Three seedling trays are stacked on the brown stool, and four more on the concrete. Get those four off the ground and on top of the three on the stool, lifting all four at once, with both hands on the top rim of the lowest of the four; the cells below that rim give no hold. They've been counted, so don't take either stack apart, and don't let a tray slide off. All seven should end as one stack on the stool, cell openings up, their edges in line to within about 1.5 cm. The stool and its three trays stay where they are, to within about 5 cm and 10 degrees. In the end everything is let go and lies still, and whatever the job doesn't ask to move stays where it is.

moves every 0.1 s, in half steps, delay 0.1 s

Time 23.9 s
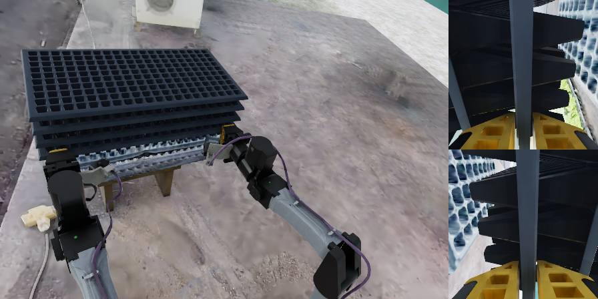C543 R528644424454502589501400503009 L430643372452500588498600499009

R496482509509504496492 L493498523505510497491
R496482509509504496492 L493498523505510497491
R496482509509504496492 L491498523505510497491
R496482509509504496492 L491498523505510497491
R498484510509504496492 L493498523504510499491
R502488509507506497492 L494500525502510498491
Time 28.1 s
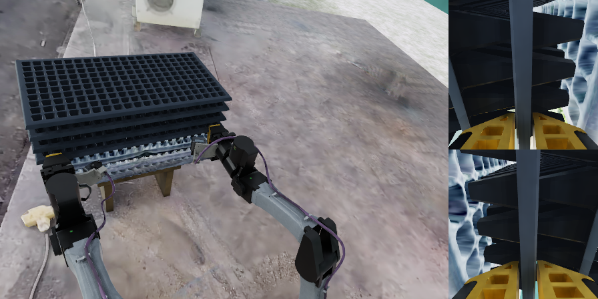C543 R520656434453501588500400501009 L423656379449501586500600499009

R502542502 L504530519500508498491
R502542502 L502530519498508498491
R502542502 L502532519497508497491
R502530502497498495492 L502524519497508497491
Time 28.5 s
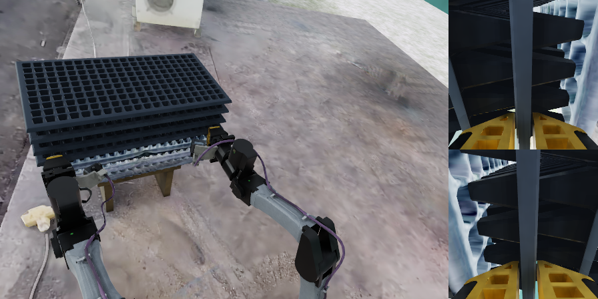C543 R520657434453499588501400499009 L423657379449499586499600500009

R502516502497498495492 L502514519497508497491
R502516502497498495492 L502514519497508497491
R502516502497498495492 L502514519497508497491
R502516502497498495492 L502514519497508497491
R502516502497498495492 L502514519497508497491
R502516502497498495492 L502514519497508497491
R502516502497498495492 L500514516497508497491
R500516502497496495492 L501512515497506497491
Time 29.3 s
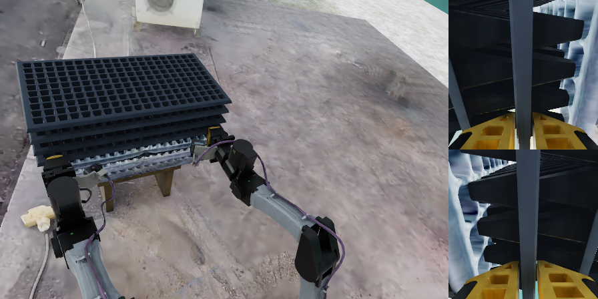C543 R520657434453499589501400499009 L423657380450499587499600500009

R500516502497496495492 L502510511497506497491
R500514502497496495492 L502510509497506497491
R502514502497496495492 L502512509497504497491
R502514502497498495492 L504510509497506497491
R500516502497496495492 L504510509497506497491
R502516502497498495492 L502510509497504497491
R500516502497496495492 L504510509497506497491
R502516502497496495492 L504510509497506497491
R502514502497498495492 L502510509497504497491
R502516502497498495492 L504510509497506497491
R500516502497496495492 L504512509497506497491
R500516502497496495492 L502510509497504497491
R500514502497496495492 L504510509497506497491
R502516502497498495492 L502510509497504497491
R500516502497496495492 L502510509497504497491
R502514502497496495492 L502510509497504497491
R502514502497498495492 L502510509497504497491
R500514502497496495492 L500510508497504497491
R500516502497496495492 L503510507497504497491
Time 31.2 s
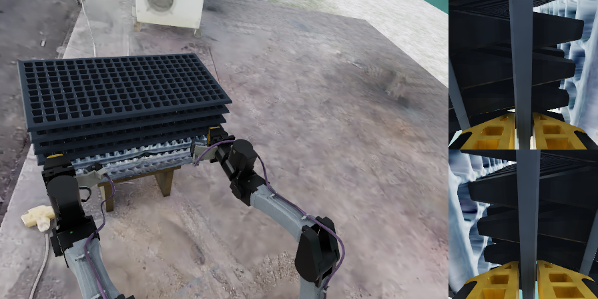C543 R520657434454499589501400499009 L423657380450499587499600500009

R500514500497496495492 L503510505497504497491
R500516500497496495492 L503510507497504497491
R500510502497496495514 L503506507497504497514
R500504502498496498512 L503504505498504498512
R500506502498496498512 L503504505498504498511
R500518500495496495500 L503510505
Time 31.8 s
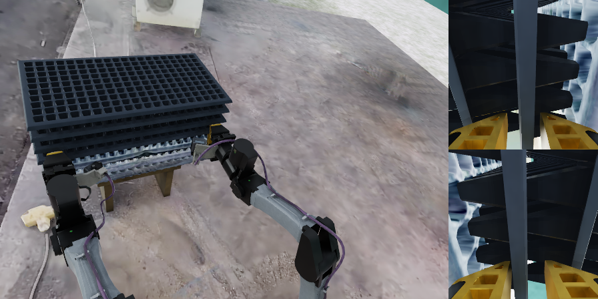C543 R520655434454497589502400498021 L423656381451498587498600501021

R500518500495496495500 L503512505495502495500
R500518500495496495500 L503514505495502495500
R500518500495496495500 L502514502495502495500
R500520500495496495500 L500516502495502495500
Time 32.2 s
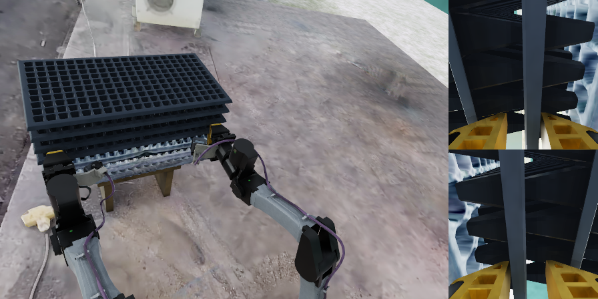C543 R520655434454497589502400498022 L423655381451498587498600502021

R501520496495498495500 L502516498495502495500
R504520493493498494500 L505516495495502495500
R507520485494498492500 L511516488495502495500
R512520476494498492500 L515516479495502495500
R520520459492498492506 L524516465497502495506
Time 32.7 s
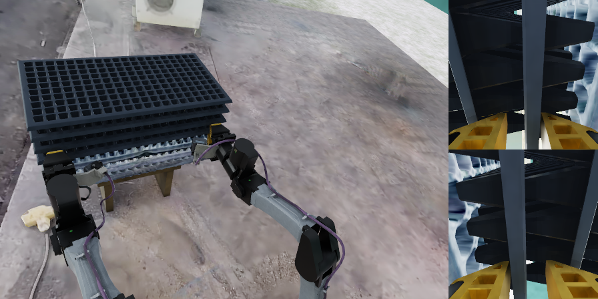C543 R521655434453497588502400497023 L423656381451498587498600501023

R529520445490498491506 L534516448498502498506
R531516437490498491517 L539512437500502498518
R528520439490498491514 L536514441500502498515
R521532445488498489507 L528516449498502498507
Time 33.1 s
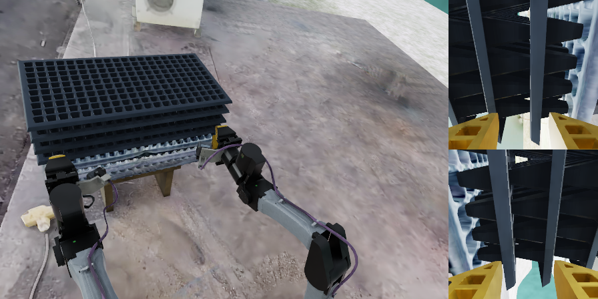C543 R526651427453495588503400496041 L428654374452495587496600504041

R510544463486498489500 L516522465497502495500
R507550469484498488519 L513526468495502495519
R507552471484498488519 L514530473495502495519
R508552467484498488510 L517530471495502493510
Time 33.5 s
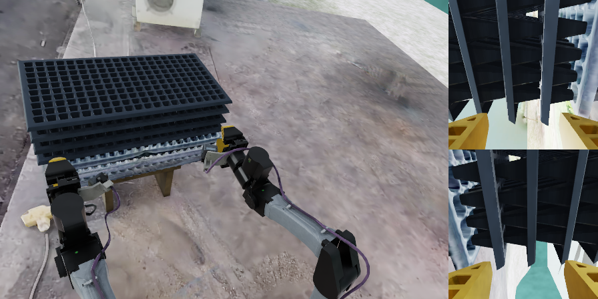C543 R528650424453495588503400496059 L430653370452492587495600506060

R508544467486498489500 L517526471497502495500
R506542466486498489500 L515526471497500495500
R502544472486498489500 L509530477495500493500
R500546471486498489515 L509528477495500493514
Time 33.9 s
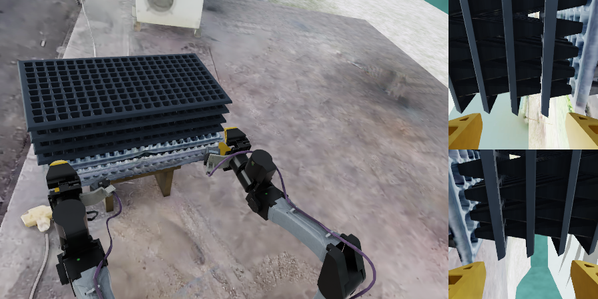C543 R530649421453494588504400495060 L432652367452491588494600507060

R500550471486498489515 L509526477495500493514
R500550473484498488507 L509528479495500493507
R497548477486498489500 L508530483495500493500
R495548478486498489500 L505534487494500492500
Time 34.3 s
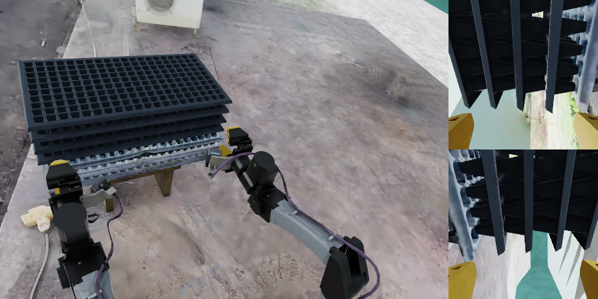C543 R531649420453494588504400495074 L433651365452489587493599509073

R494550480486498489500 L503536488492500492500
R494552482484498488500 L503534488494500492500
R494550482486500489500 L503534488494500492500
R494550482486498489500 L503534488494500492500
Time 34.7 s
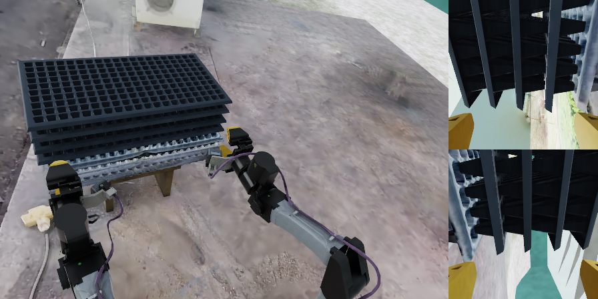C543 R531649419453494588504400495074 L433651365452489587493599508073

R494550482486498489500 L503532488494500492500
R494550482486498489500 L505532489494502492500
R494550482486498489500 L504526493494502492500
R494550482486498489500 L503524495495502493500
R494550482484498488500 L503526495494500492500
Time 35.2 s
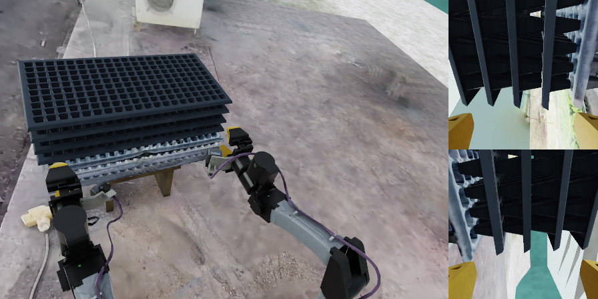C543 R531649419453494588504400495074 L433652365452490587493599508073

R494550482484498488500 L503524495494500492500
R495546487486500489500 L503524495495500493500
R498544489486500489500 L501524494495500493500
R498544489486500489500 L503526495494500492500
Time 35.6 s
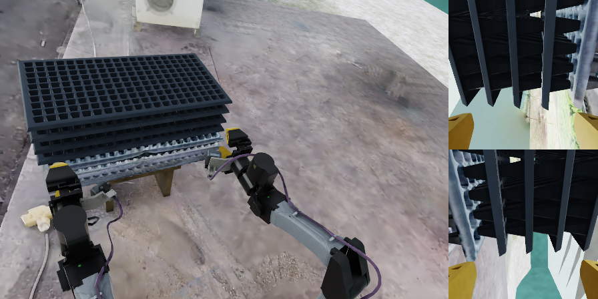C543 R531650418453495588503400496074 L433652365452490587493599508073

R498544489486500489500 L503524495494500492500
R498544489486500489500 L503524495495500493500
R498544489486500489500 L501524494495500493500
R498542491488500489500 L503526495494500492500
R499534496490500491500 L503526495494500492500
R500526498492500492500 L503526495494500492500
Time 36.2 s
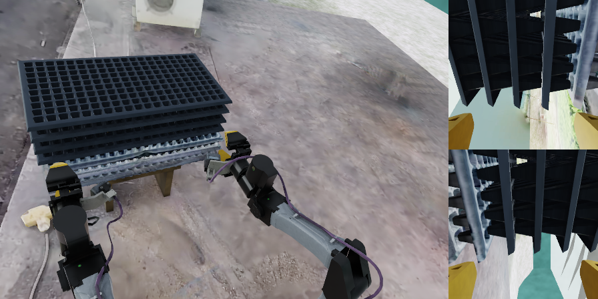C543 R530653417452499588501400499074 L433652365452490587493599508073

R500518500495500495500 L501526494494500492500
R500514500495500495500 L501524494495500493500
R500512500 L501524496495500493500
R500512500 L501524496494500492500
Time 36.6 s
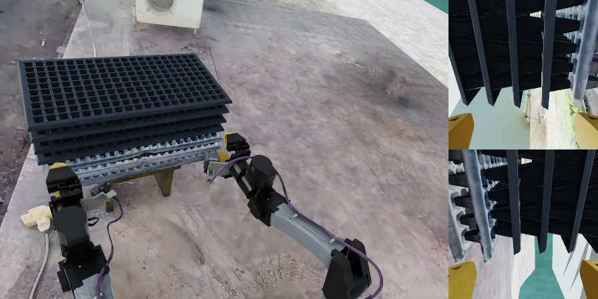C543 R530654417452500588500400500074 L433653364452490587493599508073

R500510500 L501522496495500493500
R500510500 L501522496495500493500
R500508500 L500522498495500493500
R500504500 L500522498495500493500
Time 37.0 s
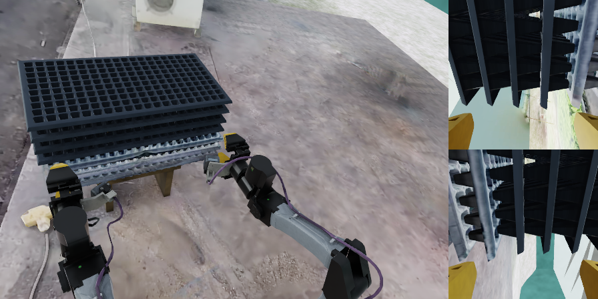C543 R530655417452502588499400502074 L433653364452490587493599508073

L500522498495500493500
L500522498495500493500
L500522498495500493500
L500518498495500493500
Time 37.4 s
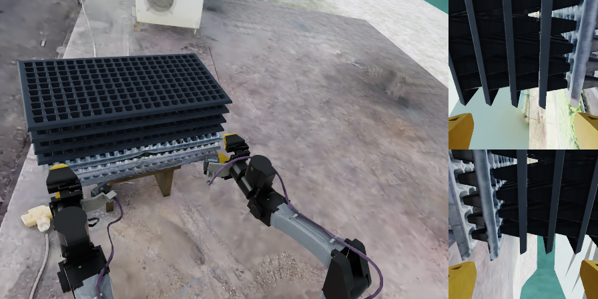C543 R530655417452503588498400502074 L433654364452491588495600507073

L500512498495500495500
L500508498
L500506498
L500504498
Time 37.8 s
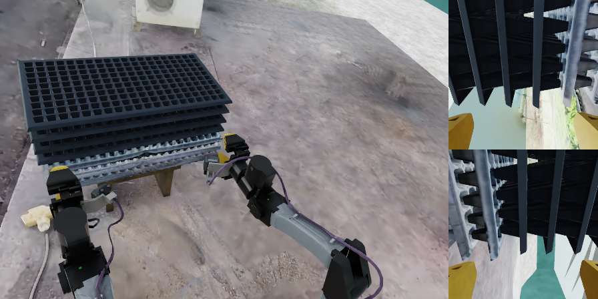C543 R530655417452503588498400502074 L433655364452493588496600506073

hold
hold
L498504500
hold
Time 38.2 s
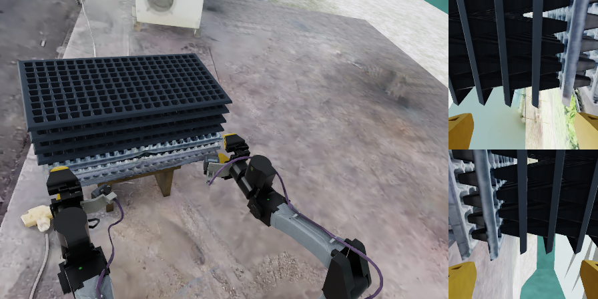C543 R530655417452503588498400502074 L433655364452493588496600505073

hold
hold
hold
hold
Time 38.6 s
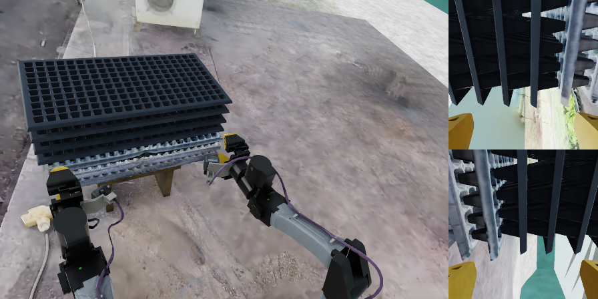C543 R530655417452503588498400502074 L433655364452494588496600505073

hold
hold
hold
hold
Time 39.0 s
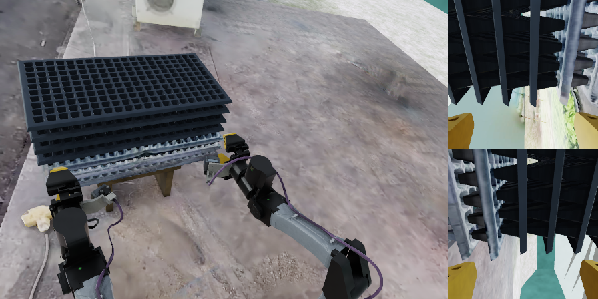C543 R530655417452503588498400502074 L433655364452494588497600505073

done
